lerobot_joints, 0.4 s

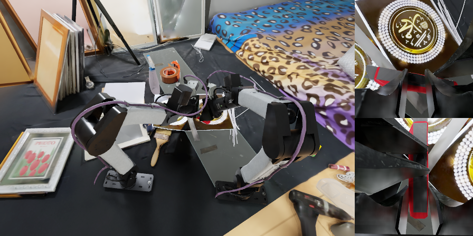R joints 12 89 57 -31 -41 -24, 297 -67 111, 21 72 -67, 76 -55 -35, 28. L joints -39 85 43 14 -5 -21, 327 -34 124, 73 -49 -47, -40 -87 28, 25. Camera -194 10 722, 61 6 -79, 10 -100 0
{"right_j1.pos": 11.5, "right_j2.pos": 88.8, "right_j3.pos": 57.4, "right_j4.pos": -31.3, "right_j5.pos": -41.3, "right_j6.pos": -24.1, "right_grip.pos": 33, "left_j1.pos": -39.1, "left_j2.pos": 85.0, "left_j3.pos": 43.4, "left_j4.pos": 13.6, "left_j5.pos": -4.7, "left_j6.pos": -20.9, "left_grip.pos": 29}

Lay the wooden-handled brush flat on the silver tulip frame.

{"right_j1.pos": 11.6, "right_j2.pos": 88.9, "right_j3.pos": 57.5, "right_j4.pos": -32.3, "right_j5.pos": -41.0, "right_j6.pos": -24.2, "right_grip.pos": 0, "left_j1.pos": -37.3, "left_j2.pos": 78.1, "left_j3.pos": 56.2, "left_j4.pos": -19.0, "left_j5.pos": -5.4, "left_j6.pos": -21.5, "left_grip.pos": 55}
